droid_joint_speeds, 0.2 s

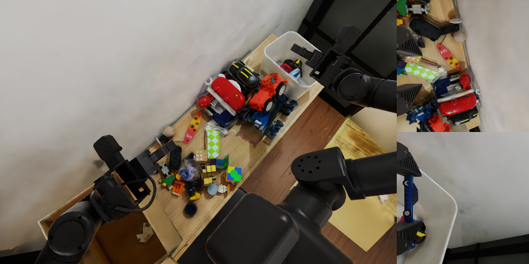R joints -45 -146 75 -136 -152 -21 -18, 285 -697 259, 61 -56 -57, -79 -49 -37, 71. L joints 72 131 92 -119 174 28 49, 379 -53 301, 15 -64 -75, -34 -75 57, 44. Camera 168 32 966, 25 -27 -93, -74 -67 0

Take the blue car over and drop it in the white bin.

[0.10, 0.39, 0.27, 0.20, 0.19, -0.25, 0.13, 0.55, -0.01, -0.03, 0.01, 0.02, -0.05, 0.10, -0.03, 0.58]
